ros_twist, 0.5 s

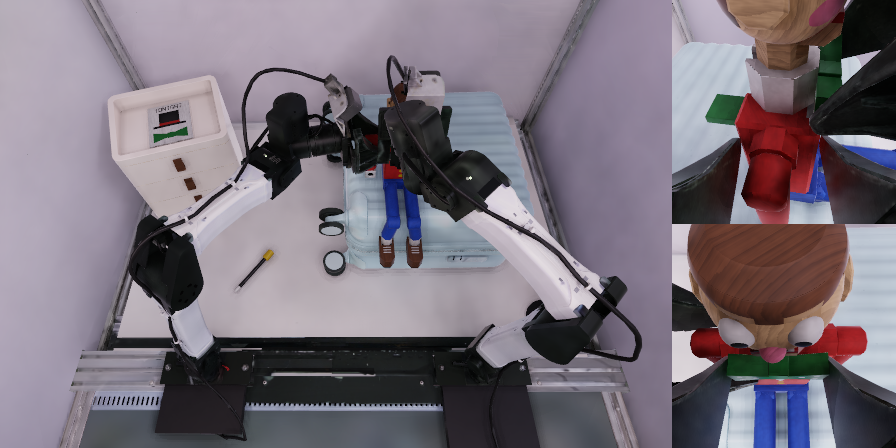R 331 -128 402, 94 0 -34, 0 -100 0, 65. L 361 -89 361, 20 -98 -1, -98 -20 0, 57. Camera -198 -24 971, 52 4 -85, 1 -100 -4

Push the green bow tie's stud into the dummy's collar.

right_twist: {linear: {x: 0.005, y: 0.001, z: 0.001}, angular: {x: 0.00, y: 0.00, z: 0.00}}
right_gripper: {position: 0.025}
left_twist: {linear: {x: -0.001, y: 0.001, z: 0.000}, angular: {x: 0.00, y: 0.00, z: 0.00}}
left_gripper: {position: 0.016}
